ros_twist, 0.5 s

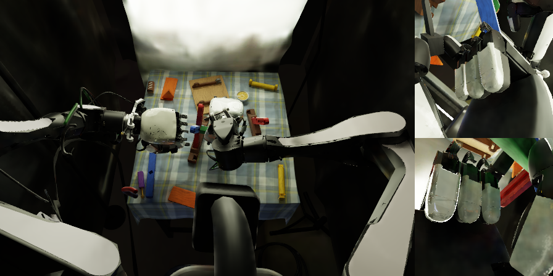R 408 18 76, 18 67 -72, -97 25 -1, 19, tips 45 94 66, 46 49 71, 24 75 6, 38 73 -9, 50 73 -26. L 343 129 84, -38 -31 -87, 13 -95 28, 16, tips 39 -93 70, 39 -50 72, 23 -73 11, 38 -73 -4, 48 -73 -18. Camera -12 25 755, 50 1 -86, 3 -100 1

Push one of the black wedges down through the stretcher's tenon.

right_twist: {linear: {x: 0.000, y: 0.000, z: 0.000}, angular: {x: 0.00, y: 0.00, z: 0.00}}
right_gripper: {position: 0.000}
right_thumb: {thumb_x: 0.000, thumb_y: 0.000, thumb_z: 0.000}
right_index: {index_x: 0.000, index_y: 0.000, index_z: 0.000}
right_middle: {middle_x: 0.000, middle_y: 0.000, middle_z: 0.000}
right_ring: {ring_x: 0.000, ring_y: 0.000, ring_z: 0.000}
right_little: {little_x: 0.000, little_y: 0.000, little_z: 0.000}
left_twist: {linear: {x: 0.023, y: -0.010, z: 0.036}, angular: {x: -0.28, y: 0.50, z: 0.41}}
left_gripper: {position: 0.000}
left_thumb: {thumb_x: 0.000, thumb_y: 0.000, thumb_z: 0.000}
left_index: {index_x: 0.000, index_y: 0.000, index_z: 0.000}
left_middle: {middle_x: 0.000, middle_y: 0.000, middle_z: 0.000}
left_ring: {ring_x: 0.000, ring_y: 0.000, ring_z: 0.000}
left_little: {little_x: 0.000, little_y: 0.000, little_z: 0.000}
